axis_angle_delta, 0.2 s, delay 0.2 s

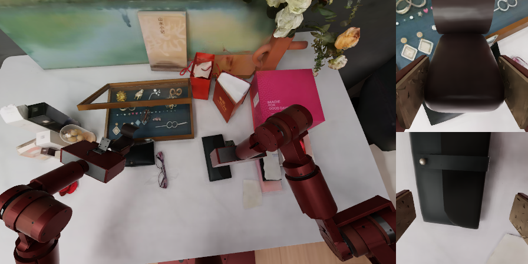R 425 -51 74, 0 14 -99, 18 -97 -14, 73. L 463 309 124, 56 -23 -79, -39 -92 -1, 49. Camera 322 46 683, 33 0 -95, 0 -100 0

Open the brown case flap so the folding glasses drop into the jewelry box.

right position: 0.0 0.0 0.0; rotation: 0.20 0.11 0.97 0.1; gripper: 7.4
left position: -4.4 1.2 -1.9; rotation: -0.36 -0.91 0.19 9.5; gripper: 3.6
